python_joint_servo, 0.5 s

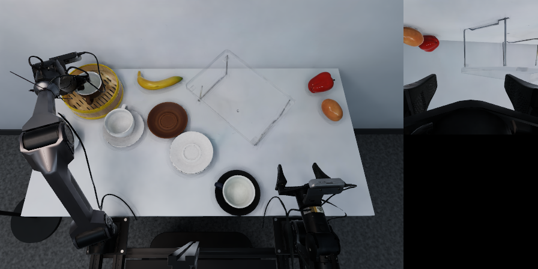R joints 1 1 3 2 19 -5, 180 -291 144, 95 2 -31, -4 100 -4, 100. L joints 19 127 -106 -1 52 -1, 501 471 84, 33 15 -93, -36 93 3, 33. Camera -6 -1 881, 37 0 -93, 0 -100 0
right.servo_j([0.024, 0.016, 0.046, 0.038, 0.329, -0.079])
right.gripper.move(0.100)
left.servo_j([0.328, 2.218, -1.847, -0.016, 0.902, -0.022])
left.gripper.move(0.033)

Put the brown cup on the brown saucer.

left.servo_j([0.322, 2.219, -1.845, -0.004, 0.891, -0.033])
left.gripper.move(0.029)
